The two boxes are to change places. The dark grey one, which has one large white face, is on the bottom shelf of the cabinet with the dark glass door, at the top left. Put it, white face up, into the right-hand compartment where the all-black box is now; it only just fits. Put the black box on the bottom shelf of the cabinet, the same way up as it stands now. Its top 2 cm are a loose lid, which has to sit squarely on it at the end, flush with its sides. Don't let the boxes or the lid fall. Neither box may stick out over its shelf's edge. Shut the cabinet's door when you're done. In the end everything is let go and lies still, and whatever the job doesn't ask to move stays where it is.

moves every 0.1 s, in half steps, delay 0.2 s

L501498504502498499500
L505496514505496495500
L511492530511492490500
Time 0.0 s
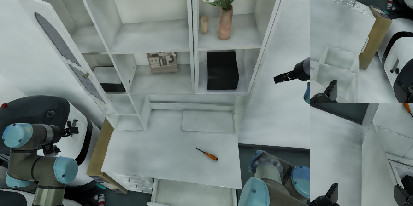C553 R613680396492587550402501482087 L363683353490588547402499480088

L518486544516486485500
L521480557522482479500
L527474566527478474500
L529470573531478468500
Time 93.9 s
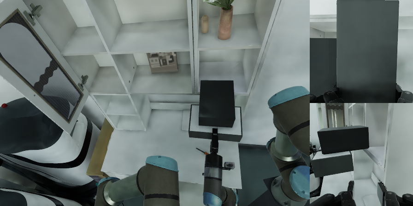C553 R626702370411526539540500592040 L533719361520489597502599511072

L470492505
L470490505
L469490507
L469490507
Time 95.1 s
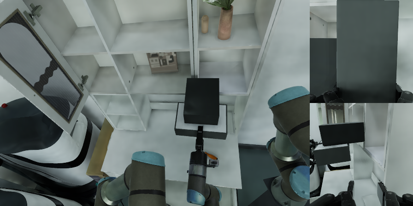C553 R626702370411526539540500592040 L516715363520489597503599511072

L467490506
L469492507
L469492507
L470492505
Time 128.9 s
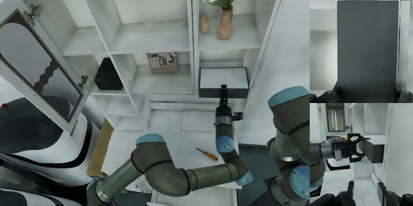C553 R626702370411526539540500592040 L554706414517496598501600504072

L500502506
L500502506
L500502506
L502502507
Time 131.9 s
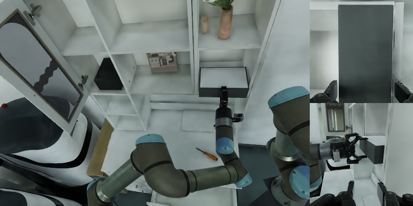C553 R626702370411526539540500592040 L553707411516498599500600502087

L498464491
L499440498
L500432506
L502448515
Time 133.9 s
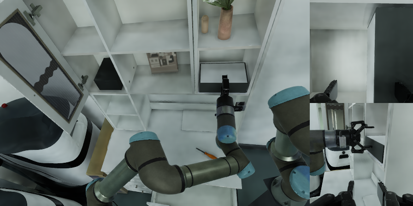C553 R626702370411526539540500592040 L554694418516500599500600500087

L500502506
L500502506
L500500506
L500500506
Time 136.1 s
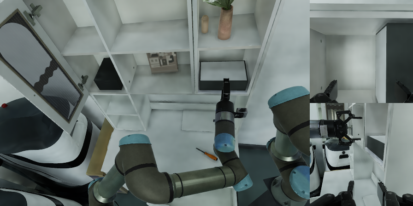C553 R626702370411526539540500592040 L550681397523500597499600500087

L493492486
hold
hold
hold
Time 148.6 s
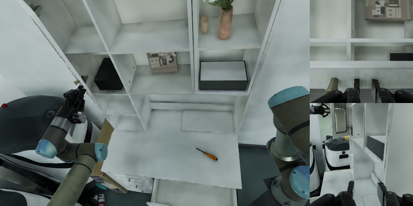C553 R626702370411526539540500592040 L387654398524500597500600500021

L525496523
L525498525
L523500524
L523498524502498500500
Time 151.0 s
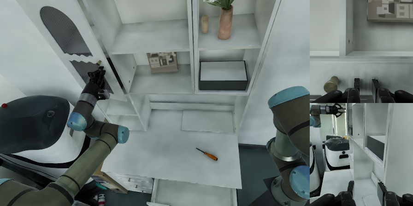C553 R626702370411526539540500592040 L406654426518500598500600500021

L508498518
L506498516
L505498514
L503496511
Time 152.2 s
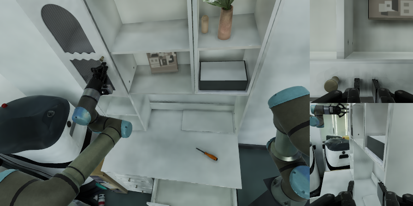C553 R626702370411526539540500592040 L408654433517500599500600500021

L502500507
L502500507
L503498505
L503498505
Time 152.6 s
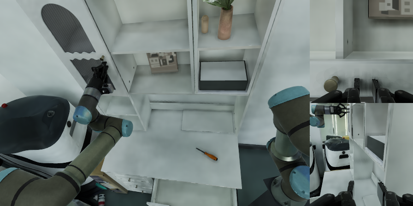C553 R626702370411526539540500592040 L408654434517500599500600500021

L502498507
L502498507
L502498507
L500500506
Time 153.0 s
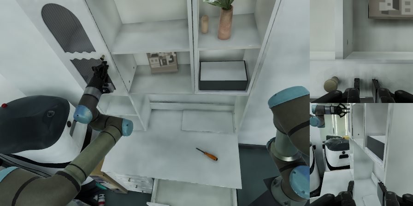C553 R626702370411526539540500592040 L408654435517500599500600500021

L501500504
hold
hold
hold
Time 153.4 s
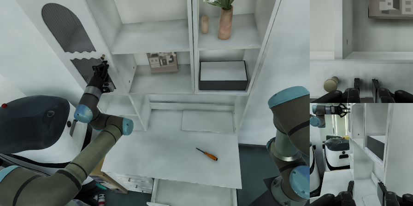C553 R626702370411526539540500592040 L408654435517500599500600500021

hold
L497488470
L488470406
L478462348
L475470360
L486488424
L497498481
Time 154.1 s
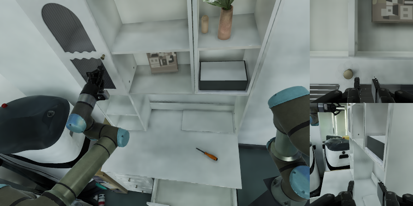C553 R626702370411526539540500592040 L405648414517499599500600501021

hold
hold
hold
L500502500498498501540
L500502500498498501540
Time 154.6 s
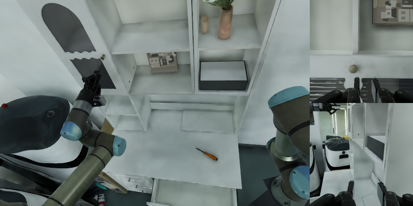C553 R626702370411526539540500592040 L405648412517499599500600501021

L500500498500500500540
L500498500502500500540
L500500500500500500540
L498502500498500500528
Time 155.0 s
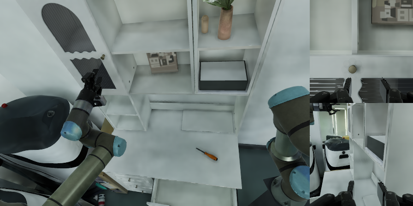C553 R626702370411526539540500592040 L405648412517499599500600500060

L500500500500500500515
hold
hold
hold
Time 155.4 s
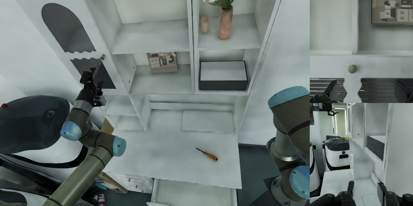C553 R626702370411526539540500592040 L405648412516500599500600500087

hold
hold
hold
hold
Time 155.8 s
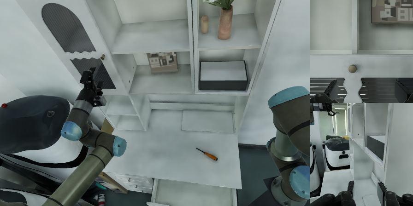C553 R626702370411526539540500592040 L405648412516500599500600500087

hold
hold
hold
hold
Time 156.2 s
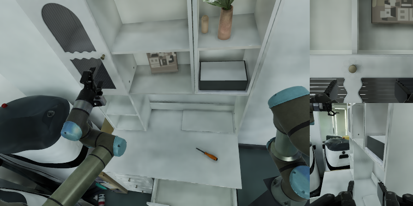C553 R626702370411526539540500592040 L405648412516500599500600500087

hold
hold
hold
hold
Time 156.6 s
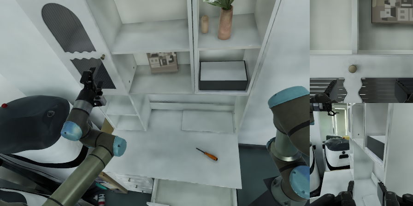C553 R626702370411526539540500592040 L405648412516500599500600500087

done
